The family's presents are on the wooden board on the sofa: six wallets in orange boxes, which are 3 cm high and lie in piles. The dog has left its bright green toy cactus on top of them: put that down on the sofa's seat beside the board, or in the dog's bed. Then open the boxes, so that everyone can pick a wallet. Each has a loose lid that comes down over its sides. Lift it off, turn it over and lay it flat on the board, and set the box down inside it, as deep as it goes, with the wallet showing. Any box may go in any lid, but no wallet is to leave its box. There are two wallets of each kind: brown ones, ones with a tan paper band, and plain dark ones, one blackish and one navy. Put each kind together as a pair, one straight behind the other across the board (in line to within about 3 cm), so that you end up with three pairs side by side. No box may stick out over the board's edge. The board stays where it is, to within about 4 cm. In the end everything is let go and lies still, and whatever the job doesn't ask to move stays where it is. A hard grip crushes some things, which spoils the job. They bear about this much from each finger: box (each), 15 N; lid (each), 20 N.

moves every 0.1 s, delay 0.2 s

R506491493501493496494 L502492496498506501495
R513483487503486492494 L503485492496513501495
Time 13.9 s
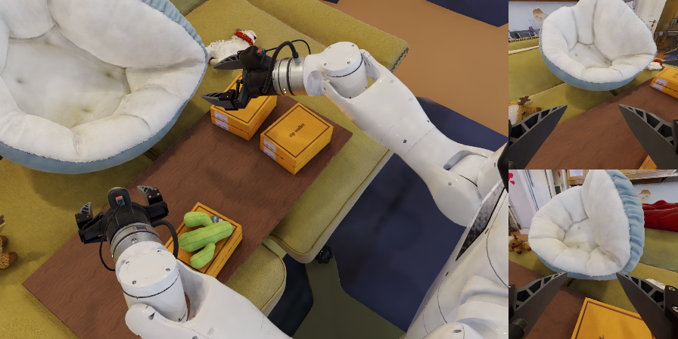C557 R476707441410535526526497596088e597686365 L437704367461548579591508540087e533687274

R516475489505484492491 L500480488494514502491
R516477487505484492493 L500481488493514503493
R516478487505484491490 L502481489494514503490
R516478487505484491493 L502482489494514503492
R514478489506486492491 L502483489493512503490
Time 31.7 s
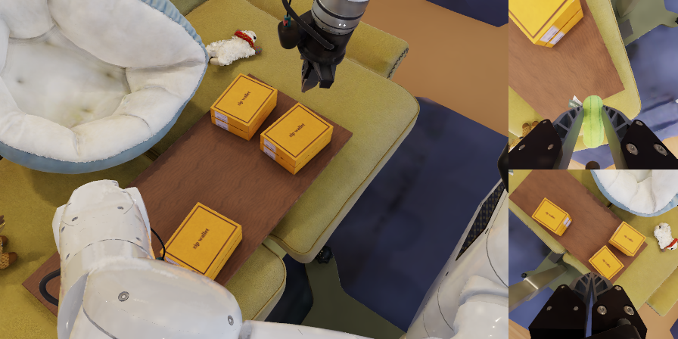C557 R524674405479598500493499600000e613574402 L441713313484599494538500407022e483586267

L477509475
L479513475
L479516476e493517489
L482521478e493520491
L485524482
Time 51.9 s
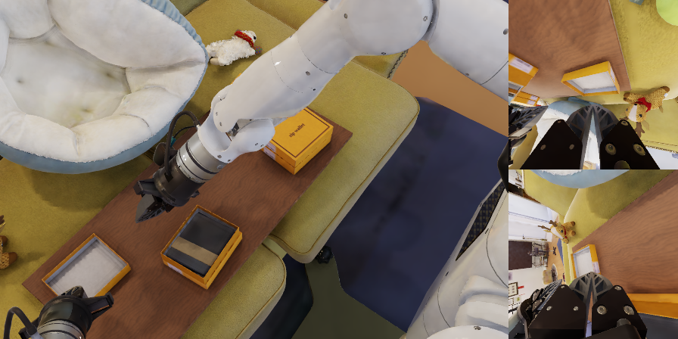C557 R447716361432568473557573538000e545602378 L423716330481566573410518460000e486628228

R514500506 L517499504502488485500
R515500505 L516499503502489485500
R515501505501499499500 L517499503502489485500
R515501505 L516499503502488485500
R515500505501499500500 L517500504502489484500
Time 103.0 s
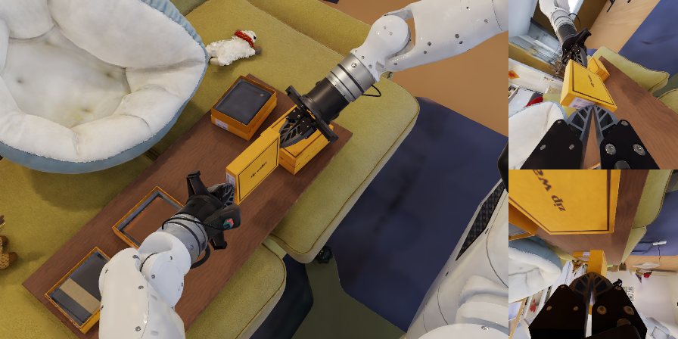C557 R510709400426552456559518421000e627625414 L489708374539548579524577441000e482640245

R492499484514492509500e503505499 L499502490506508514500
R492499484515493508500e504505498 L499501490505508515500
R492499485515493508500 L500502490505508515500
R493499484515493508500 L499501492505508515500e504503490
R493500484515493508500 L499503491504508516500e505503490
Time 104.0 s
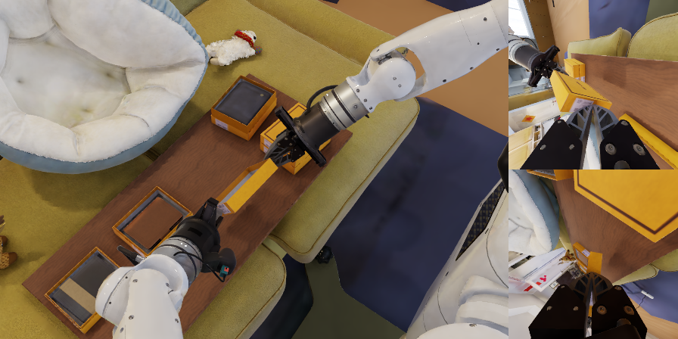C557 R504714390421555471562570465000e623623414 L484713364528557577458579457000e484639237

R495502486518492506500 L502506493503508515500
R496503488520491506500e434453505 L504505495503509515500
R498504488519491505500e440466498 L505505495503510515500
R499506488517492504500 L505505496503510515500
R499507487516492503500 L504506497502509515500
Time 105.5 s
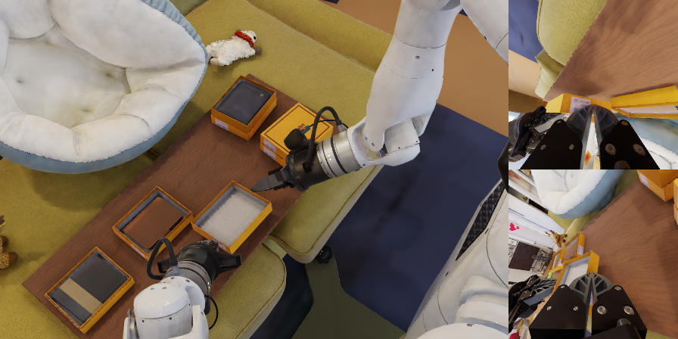C557 R500726382416553494539569561000e567609404 L479727356510566574401512502000e485637234

R499508492515489502500e463506471 L506507502502512512500
R499509491515488501500 L505507502502512512500
R499511492510492501500 L506509503501509508500
R499513492506494501500 L505512503501505504500e501510505
R499514492502496500500e485515484 L505513503501503501500e502511504
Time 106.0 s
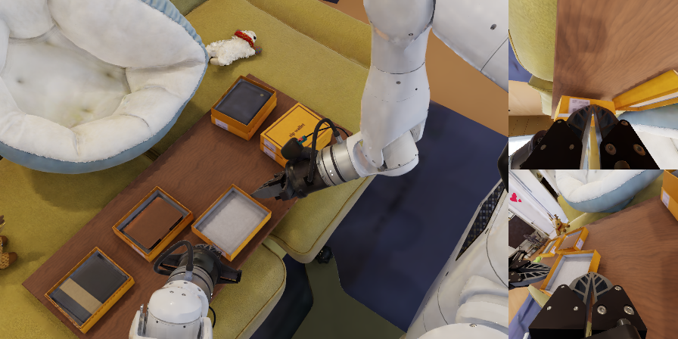C557 R500731382415553496527550583000e554613394 L479732356508567574403489521000e485638236

R499513493e485515483 L506513502
R502508495 L504507500
R504503498 L502502497
R504500501 L500500495
R504499503e494502492 L497501494
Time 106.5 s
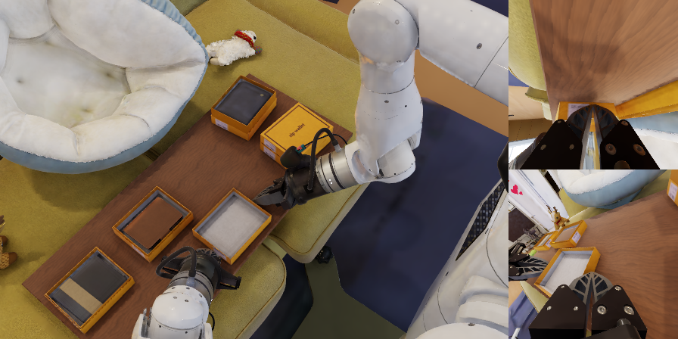C557 R501736382415553494524548585000e550618390 L480736356510567574404488524000e485641237

R503495504e491498489 L496497494
R503492501 L496493495
R502485502 L496485497
R501480503 L496480497
R500487502e496489494 L496486499
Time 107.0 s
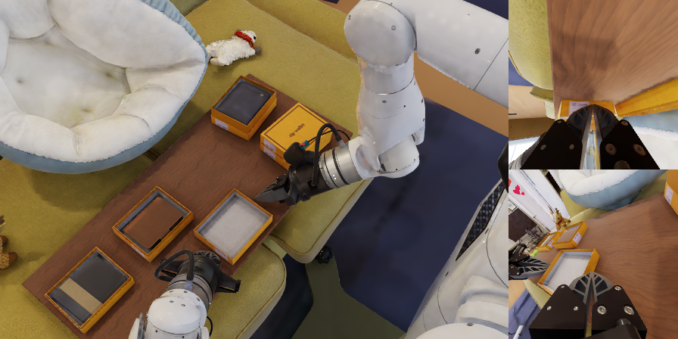C557 R502733383415553494524548584000e548616387 L479733354511567574404488524000e485639235

R500495500e496497494 L497495499
hold
L498500499
hold
hold
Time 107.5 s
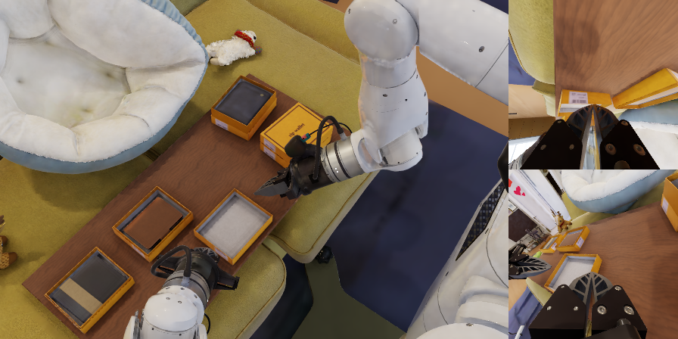C557 R503729383415553493524549584000e548609387 L479730354510567574404488524000e485637234

hold
R500488503497502500500 L499489502
R500477505495504499500 L500477504499500501500
R499472518494505500500 L501470516
R500472526492505500500 L502471525499500501500
R500479534493505499500e507481503 L504478532
R500485535494505499500e506489503 L505483536500501501500
R500492536494505500500 L504491535
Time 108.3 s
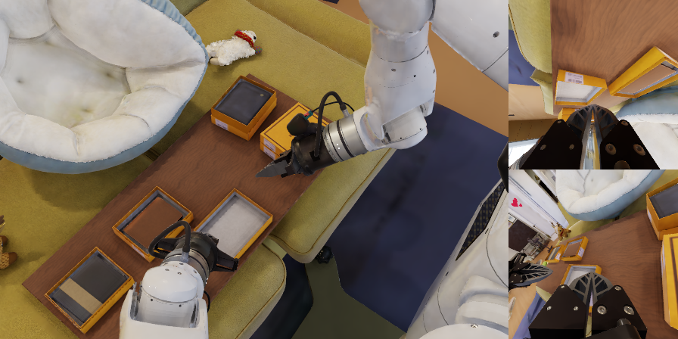C557 R503718393416554493532560574000e552601389 L479718363509569572404488524000e483636238

R500495536493505500500 L503493536499500501500
R501498537493504499500 L503497535
R501499537494504499500 L504497536499501501500
R501500537494505500500 L503499535
R502500536493505500500 L503498536499500501500
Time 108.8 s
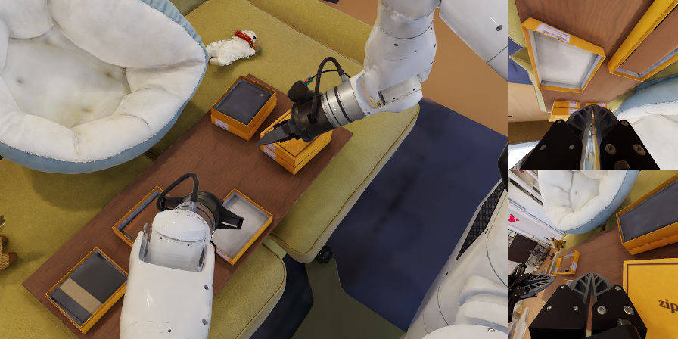C557 R503716410416554493538568563000e556600393 L481717379508571570404488524000e480638252

R502500536493505499500e506510508 L503499535
R501500536494504499500e504511507 L504498536499500501500
R502501535494504499500 L503499535498500501500
R503501536493505499500 L504498536
R502501536493505499500 L504498536499500501500
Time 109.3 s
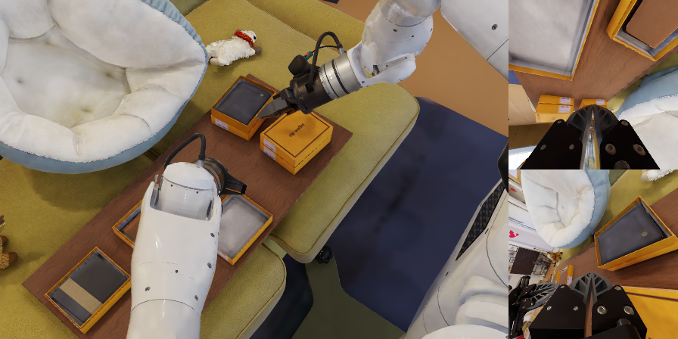C557 R504716427416554492544575549000e560605399 L482717396507573568404487524000e480640269

R502501536494504499500 L504499535498500501500
R503501536494504499500 L504499536
R503501536493505499500 L503499535499500501500
R502501533494504499500e509520508 L503499532
R501501528496503499500e506520505 L503500527498501501500
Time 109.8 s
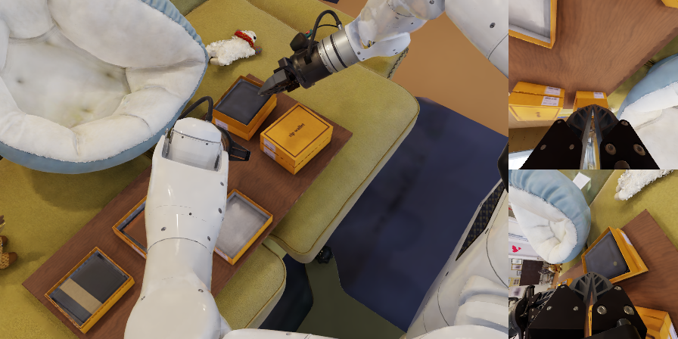C557 R505716445417555492550580534000e566611404 L484716414506575566404487525000e483640287

R502502522497502499500 L502501521
R503502513 L501500512
R502502511498502500500 L501500510
R501501511497502500500 L501501511
R501501511498501500500 L502500512
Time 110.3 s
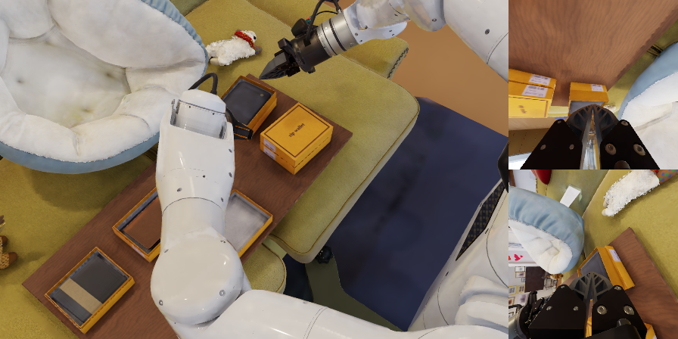C557 R505716455417555492552581526000e570618407 L484717423506576564404487525000e488639298

R501501509499501499500 L501500509
R501501509499501499500 L501500508499500501500
R501500508498501500500 L501500508
R501501508 L502500508
R501501508499501500500 L501501507
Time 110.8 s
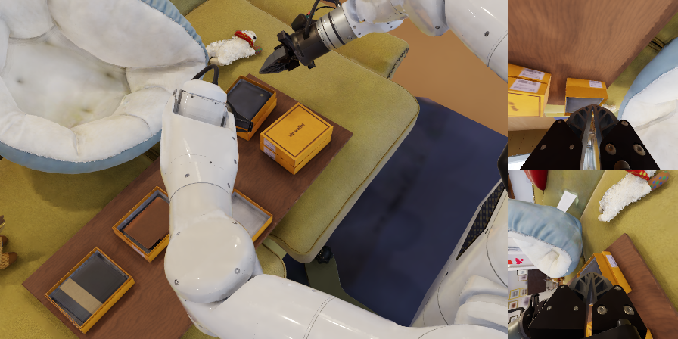C557 R505716459417556491553582522000e572622408 L485716427506577564404487525000e491639303

R501501505 L501501504
R501501502
hold
hold
hold
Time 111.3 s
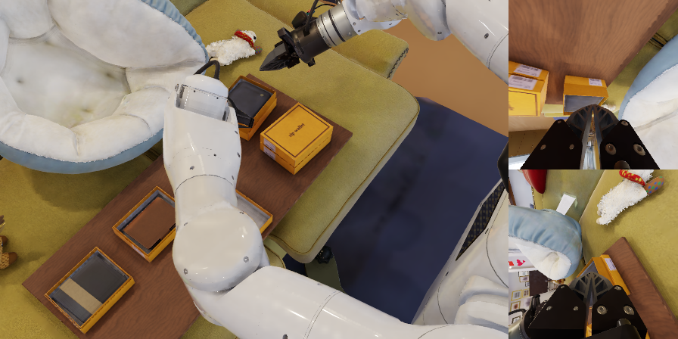C557 R505717461417555492553582521000e574626409 L485717429506577564404486526000e494639307

R500508500500503500500 L501509500500502500500
R499516499500504500500 L500517500500504500500
R499521496 L499523499
R499522497 L500524499
R499517498 L502518500
R500512497 L503513500
R498505496 L503506503
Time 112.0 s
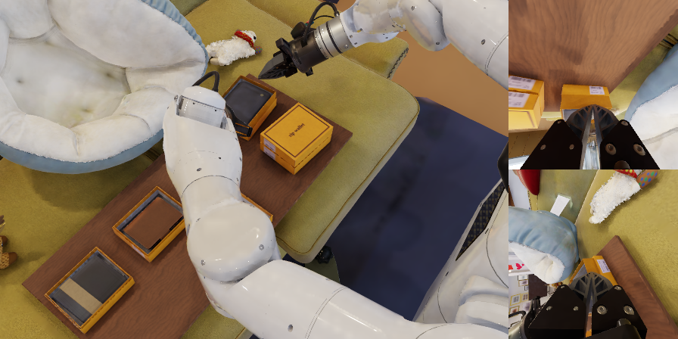C557 R504725460417555494554582519000e574629408 L485726430508577564405486529000e497642310

R497502495 L505504505
R494500493 L505501507
R493499492 L506501507
R496499494 L503501504
R497500496 L504501502
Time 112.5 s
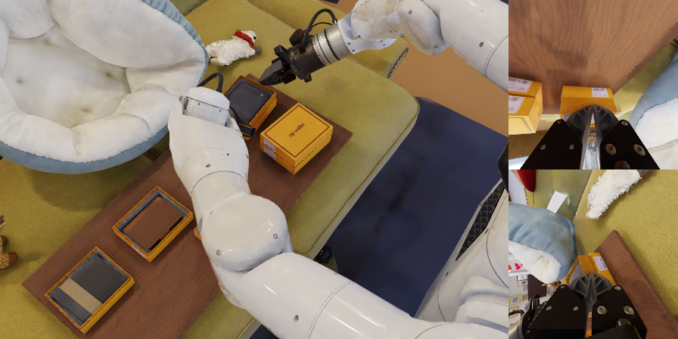C557 R503726458417556495554582519000e573630408 L486727432507577563405486528000e500642312

R497493497 L505493502
R497485497 L505486502
R496474493 L504473498501501500500
R495468488501498502500 L503466493501502501500
R495472478502498502500 L502468484501502502500
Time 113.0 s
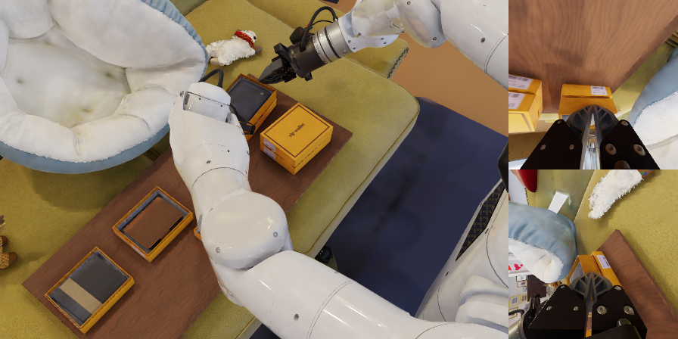C557 R503722457417556495554582519000e571623407 L486723431507578562405486528000e497641310

R495479471502498502500 L501475477501502502500
R496487464e492471492 L501484472501503502500
R496492463500498502500e493477492 L502488470501502502500
R494495462500498503500 L501493468501502501500
R494498462501498502500 L501495468501502501500
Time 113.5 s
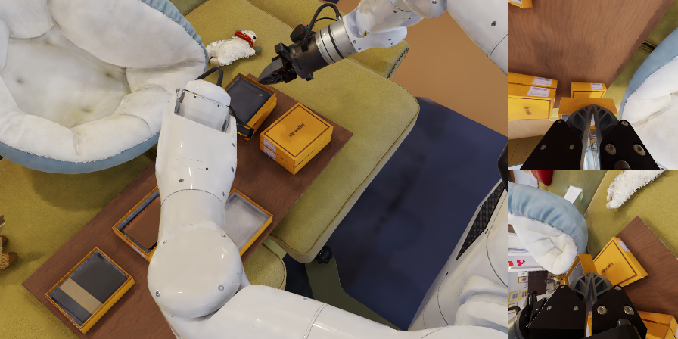C557 R502713444416554495551583524000e566609404 L485713418504578562407481531000e485636295

R495499461501498502500 L500496469501502502500
R495499461500498502500 L502497468500502502500
R495499461500498502500 L502498467500502502500
R494498461500497502500 L501497468501503502500
R494499460500497502500 L501497468501502502500
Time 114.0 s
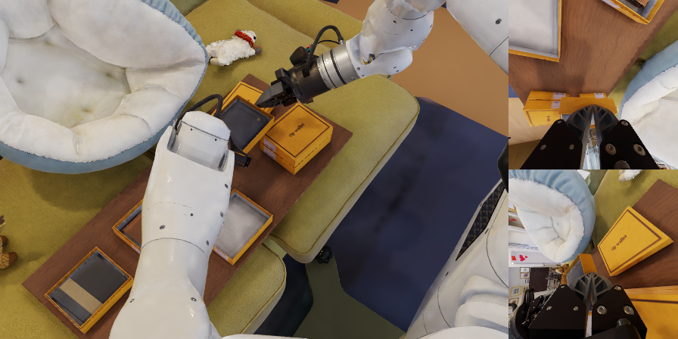C557 R501713425414552494548583528000e561603399 L483712399502578562409476533000e479634275

R494499461500498503500 L501497468501502502500
R495499460500498503500e499494497 L501498467500502502500
R495499460500498502500e500494498 L501497467500502502500
R495498460500498502500 L501497468501502502500
R495498460500498502500 L501497469501502502500
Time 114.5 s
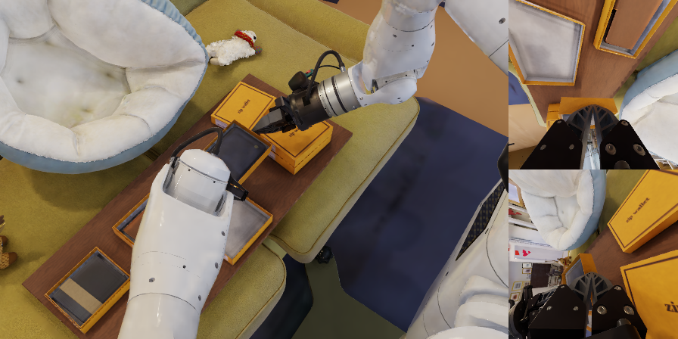C557 R500714407413549493545584531000e558600396 L481712381500578562411472536000e477632259

R496498459500497503500 L501497468500502502500
R496499460500497503500 L501497468500502502500
R497500473 L502497482
R497500476e503500503 L503498485
R496499476501498502500e504501504 L503498483501502501500
